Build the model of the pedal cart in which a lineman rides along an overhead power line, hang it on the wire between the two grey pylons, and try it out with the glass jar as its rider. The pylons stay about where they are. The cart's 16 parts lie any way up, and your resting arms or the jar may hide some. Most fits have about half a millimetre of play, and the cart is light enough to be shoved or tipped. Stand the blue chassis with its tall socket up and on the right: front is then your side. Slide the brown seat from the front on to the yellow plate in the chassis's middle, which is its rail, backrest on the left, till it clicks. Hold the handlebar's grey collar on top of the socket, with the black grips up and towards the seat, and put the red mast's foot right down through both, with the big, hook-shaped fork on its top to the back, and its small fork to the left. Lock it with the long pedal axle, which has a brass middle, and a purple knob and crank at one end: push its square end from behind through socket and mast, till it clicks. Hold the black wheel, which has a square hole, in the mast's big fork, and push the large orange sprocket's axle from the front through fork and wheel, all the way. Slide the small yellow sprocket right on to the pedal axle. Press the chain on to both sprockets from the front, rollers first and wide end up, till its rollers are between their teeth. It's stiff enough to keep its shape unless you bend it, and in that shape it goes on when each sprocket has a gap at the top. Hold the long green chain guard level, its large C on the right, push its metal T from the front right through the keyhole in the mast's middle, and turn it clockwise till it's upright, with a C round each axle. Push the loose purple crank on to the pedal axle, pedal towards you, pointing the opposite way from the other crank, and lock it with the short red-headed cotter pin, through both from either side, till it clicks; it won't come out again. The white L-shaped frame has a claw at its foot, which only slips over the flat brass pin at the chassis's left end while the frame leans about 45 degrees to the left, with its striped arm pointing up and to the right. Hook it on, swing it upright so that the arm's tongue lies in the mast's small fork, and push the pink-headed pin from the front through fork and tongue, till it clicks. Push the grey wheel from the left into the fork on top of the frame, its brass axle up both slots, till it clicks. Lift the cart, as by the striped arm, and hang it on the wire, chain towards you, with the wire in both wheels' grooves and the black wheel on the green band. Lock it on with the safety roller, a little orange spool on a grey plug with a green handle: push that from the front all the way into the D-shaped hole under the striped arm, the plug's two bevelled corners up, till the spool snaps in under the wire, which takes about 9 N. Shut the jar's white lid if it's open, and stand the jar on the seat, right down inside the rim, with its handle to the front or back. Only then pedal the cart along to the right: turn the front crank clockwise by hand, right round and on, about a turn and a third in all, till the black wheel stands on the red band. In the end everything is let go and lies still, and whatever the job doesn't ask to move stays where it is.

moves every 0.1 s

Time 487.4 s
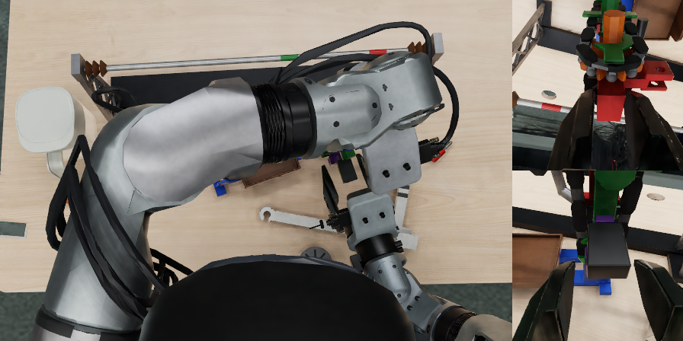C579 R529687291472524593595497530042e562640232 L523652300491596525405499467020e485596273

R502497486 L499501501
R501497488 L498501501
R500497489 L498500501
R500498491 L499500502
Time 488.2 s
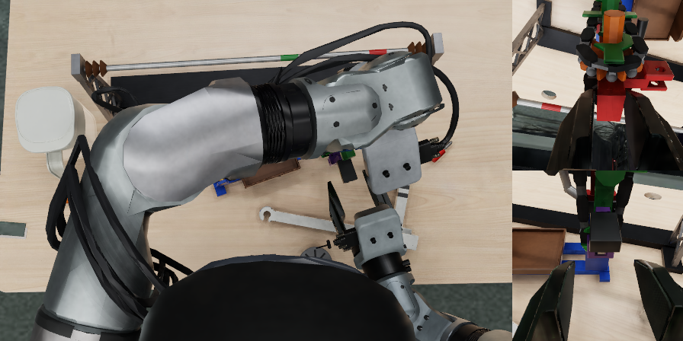C579 R530685285472523593595497530042e565639229 L523652300491596525406499467020e485596273

R499500495 L498500502
R499500496 L498500502
R500501496
R499501496 L499501502
R499501497 L499501502
R499501496 L499500502
R499501496 L498501501
R499501497 L499501501
R499502497 L499501502
R499502497 L499500502
R500502497 L498500502
R500502497 L498501501
R500501497
R499501497 L499500502
R499501497 L499500502
R499502497 L499501502
R499502497 L499501501
R500502497 L498500501
R500502497 L498500502
R500502497 L499501502
R500502497 L499500502
R500502497 L499500502
R500501497
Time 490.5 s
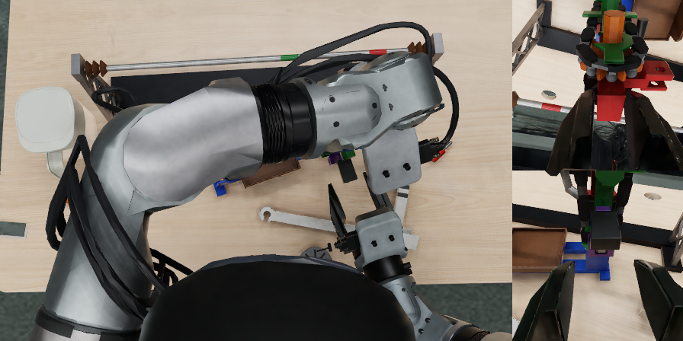C579 R530685285471523593595497530042e566638228 L523652300491596525405499467020e485596273

R499501498
R499500498
R507497491494504502491
R514495483488509504491
R516493480484513507495
R513491481484514509500 L499501501
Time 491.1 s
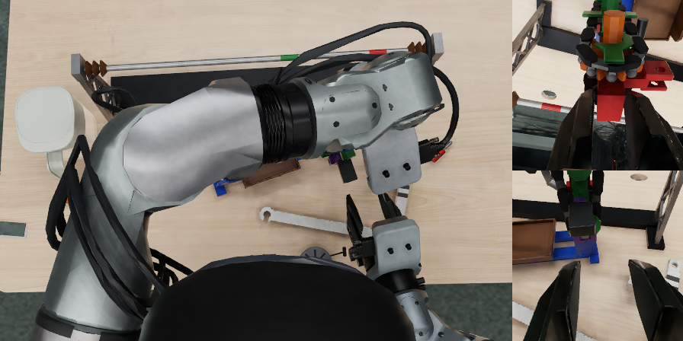C579 R535684280479532592598502522034e571635226 L523652300491596525405499467020e485596273

R514491483484514509500 L498501501
R514492485484514510500 L498501501
R513492489484513511500 L499500502
R513493491484513511500 L499501502
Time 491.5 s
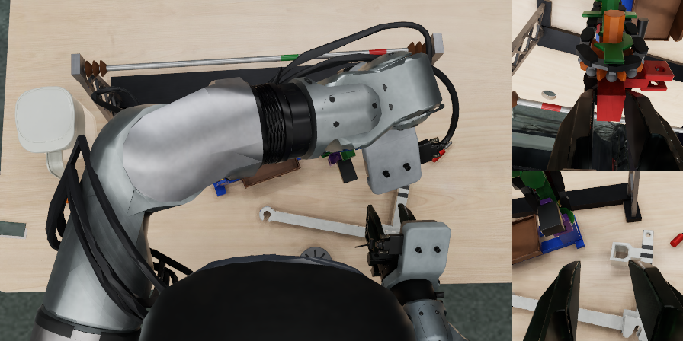C579 R542681275491549587599517501034e578628224 L523652300491596525406499467020e485596273

R513494495484513511500 L499501502
R513496498484514512500 L499500502
R512498504484513512500 L498500501
R511498509485513512500 L498501501
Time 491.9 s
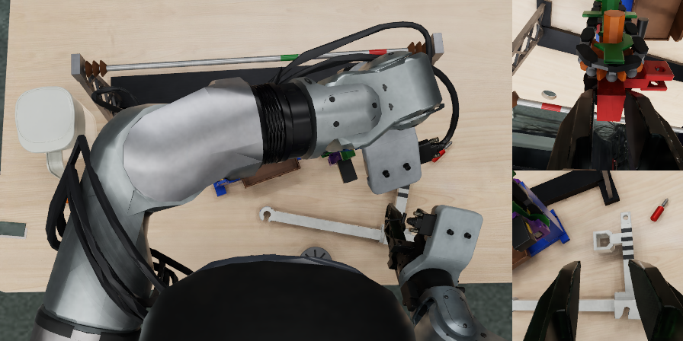C579 R547680275497562578595526483034e581622226 L523652300491596525405499467020e485596273

R512501513484513511500e506487509
R512504516484513510500 L499500502
R512507520483512508500 L499500502
R513510523483512506500 L499501502
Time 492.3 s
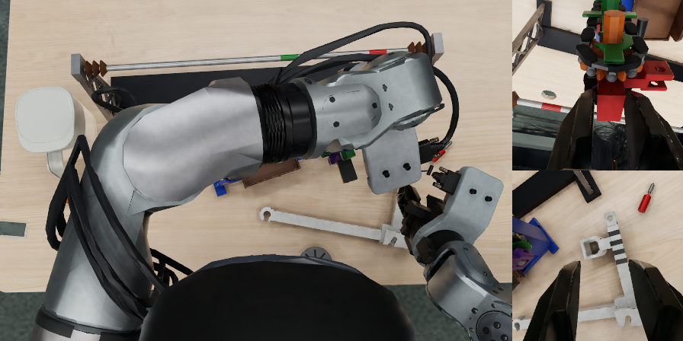C579 R551681280500576565588532463034e583618230 L523652300491596525406499467020e485596273

R516514522481513503500 L499501501
R518517521481514501500 L499501501
R516517522481513499500 L498500502
R520513524484512497500 L498500502
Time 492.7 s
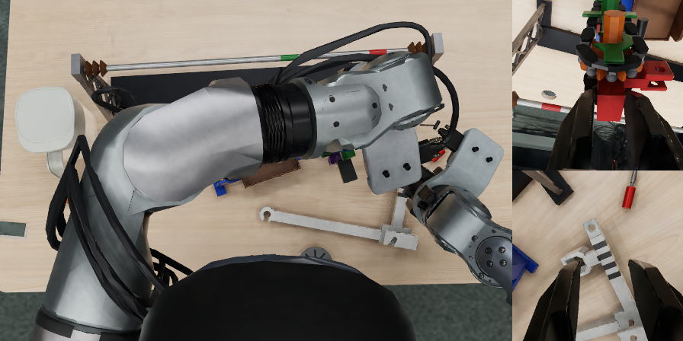C579 R555689287507590542579521442034e578626234 L523652300491596525406499467020e485596273

R519506518490508496500 L499501502
R517505513491508496500 L499501502
R514506512492507496500 L499500502
R511506513492507497500 L498500501
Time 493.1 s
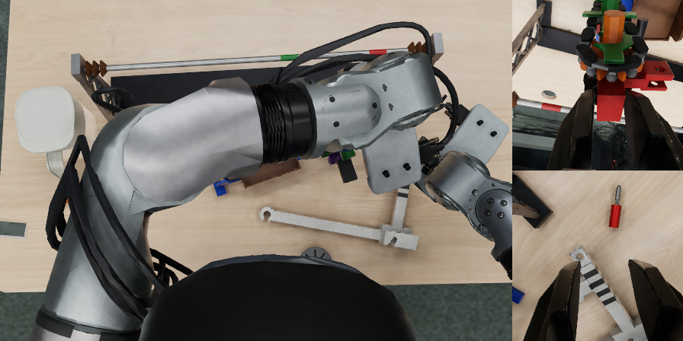C579 R559693291513594531575511435034e573630239 L523652300491596525406499467020e485596273

R512505510493506497500 L498501501
R507502506496504499500
R506501506497504499500e489507505 L499500502
R504501508497504499500e487508506 L499500502
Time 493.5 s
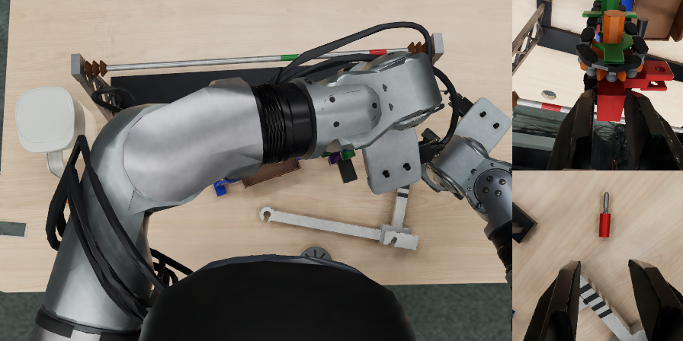C579 R561696292517596521571503430034e569632243 L523652300491596525406499467020e485596273

R506501509497503498500 L499501502
R511499508498503497500 L499501501
R506500507498503498500 L499501501
R503500508498503499500 L498500502
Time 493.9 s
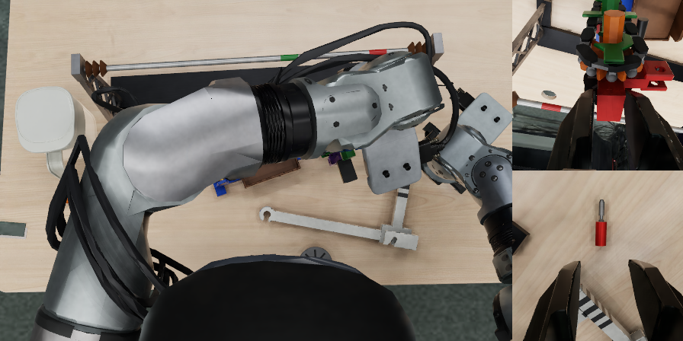C579 R563697293520596517569498428034e566633245 L523652300491596525406499467020e485596273

R503499507e491503506 L498500502
R502498504e493504502 L499501502
R502496505 L499501502
R504495505 L499500502
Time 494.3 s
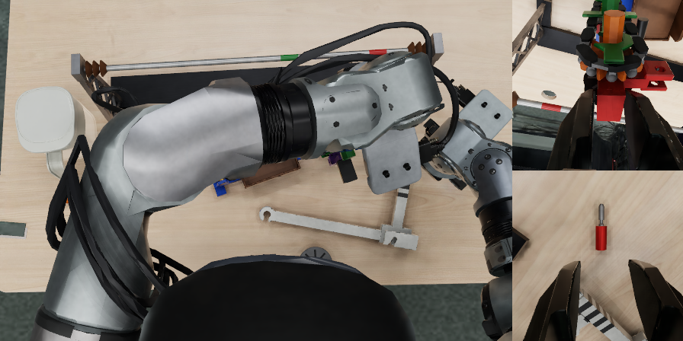C579 R564697294521597515568496427034e564634247 L523652300491596525406499467020e485596273

R500496504 L499501501
R499496505 L499501501
R499497505 L498500502
R498497505 L498500502
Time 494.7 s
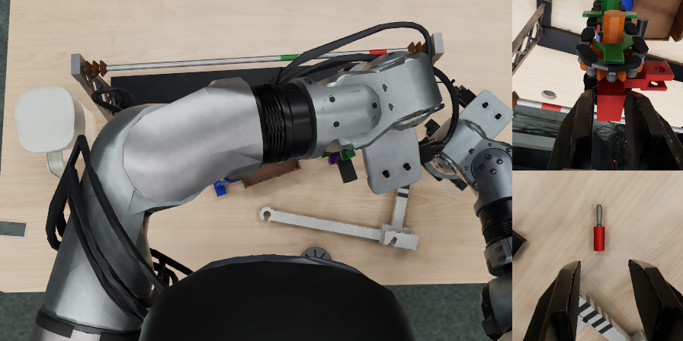C579 R564697294521597515568496426033e564634247 L523652300491596525406499467020e485596273

R499497505 L499501502
R499496505 L499501502
R499496505 L499500502
R499496505 L498501501
R499496505 L498501501
R499496505 L499501501
R499496505 L499500502
R499497504 L499500502
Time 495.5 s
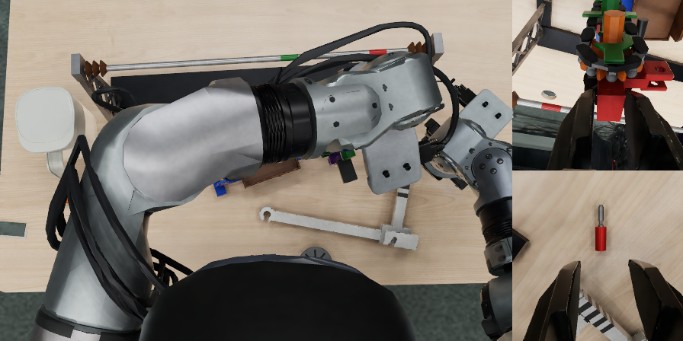C579 R564697294521597515568497426033e564634247 L523652300491596525406499467020e485596273

R500498503 L499500502
R500498503 L499501501
R500498503 L498501501
R500498503 L498500502
R500498503 L499500502
R500498502 L499501502
L499501502
L499501501
L498501501
L498501502
R502507502 L499500502
R504513502 L499500502
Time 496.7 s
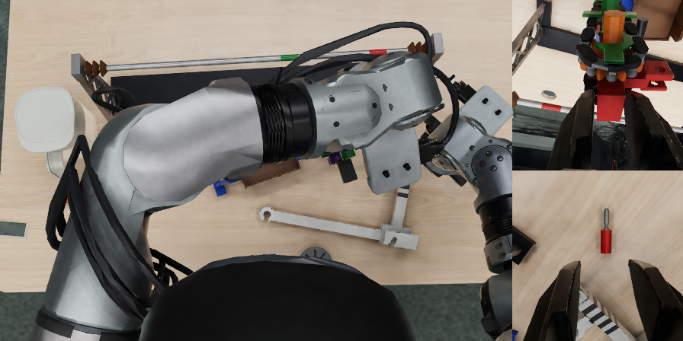C579 R564697295520597516568498427033e563634247 L523652300491596525406499467020e485596273

R505513499 L499501502
R504514498
R502513499 L499501501
R503513499 L498500501
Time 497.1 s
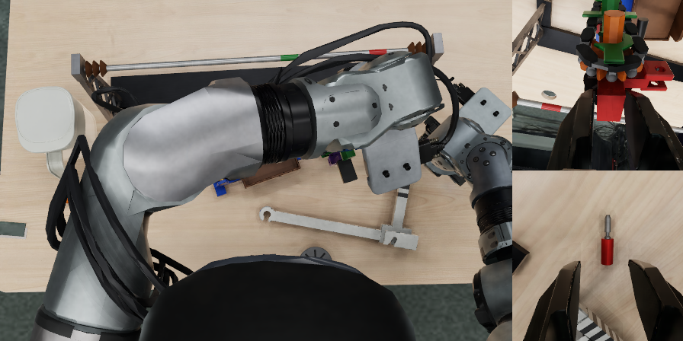C579 R565701296520597516568498426033e561634250 L523652300491596525405499467020e485596273

R503511498 L498500502
R503510499 L499501502
R503510499 L499501502
R503509498 L499500502
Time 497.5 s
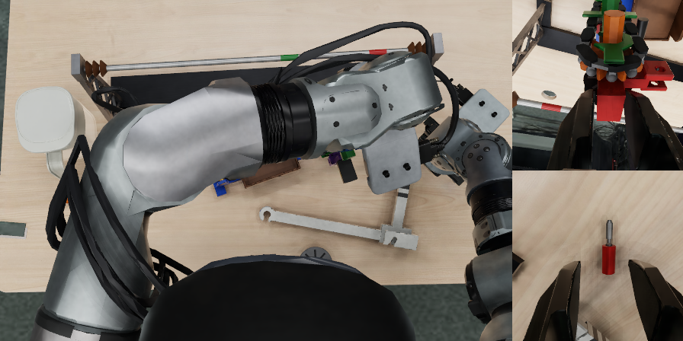C579 R566704297520597516568498426033e560633252 L523652300491596525405499467020e485596273

R502508497 L498500501
R502506498 L498501501
R501504498
R501503498 L499500502
